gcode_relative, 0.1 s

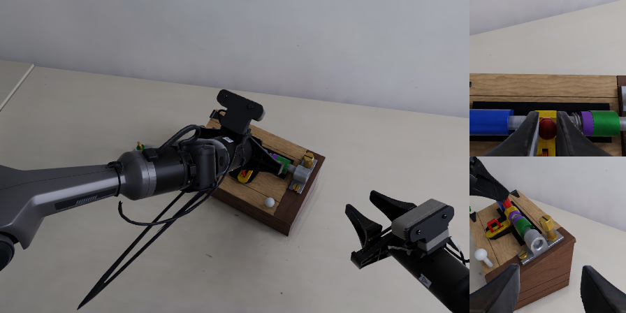R 334 -215 175, 74 63 -24, 65 -76 0, 46. L 432 -11 169, 73 -26 -63, -33 -94 0, 14. Camera 9 -63 697, 59 12 -80, 20 -98 0

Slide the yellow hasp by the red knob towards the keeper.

T1 G91 G1 X0.0 Y0.0 Z0.0 A0.0 B0.0 C0.0 S44.4
T2 G91 G1 X0.6 Y0.5 Z0.0 A0.0 B0.0 C0.1 S7.3
